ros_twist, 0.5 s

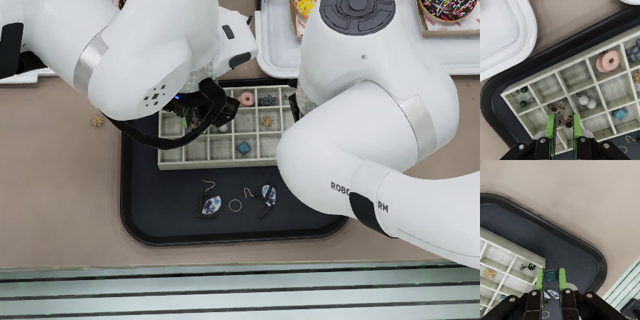R 320 -110 67, -1 1 -100, -86 -52 0, 19. L 383 65 47, -1 0 -100, -36 -93 1, 21. Camera -3 3 866, 37 0 -93, -2 -100 -1

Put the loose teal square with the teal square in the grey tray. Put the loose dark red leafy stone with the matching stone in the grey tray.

right_twist: {linear: {x: 0.023, y: 0.104, z: 0.000}, angular: {x: 0.00, y: -0.01, z: -0.55}}
right_gripper: {position: 0.000}
left_twist: {linear: {x: 0.008, y: 0.056, z: 0.035}, angular: {x: 0.00, y: 0.00, z: 0.12}}
left_gripper: {position: 0.036}
